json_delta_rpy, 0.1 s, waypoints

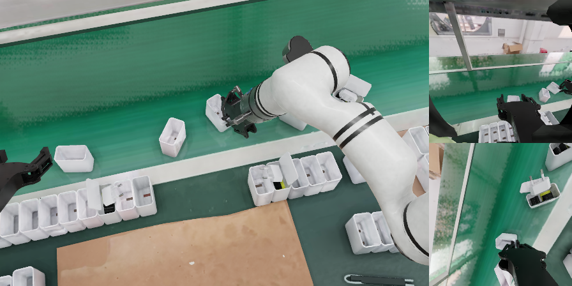R 589 -137 41, 43 19 -88, -81 -36 -47, 10. L 524 213 161, 81 -15 -57, -17 -99 2, 62. Camera 185 -12 706, 47 -11 -87, -23 -97 0

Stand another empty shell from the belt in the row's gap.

{"right": {"position": {"x": -0.9, "y": 0.5, "z": 0.9}, "rotation": {"roll": -0.8, "pitch": 0.2, "yaw": 0.0}, "grip": 0.00}}
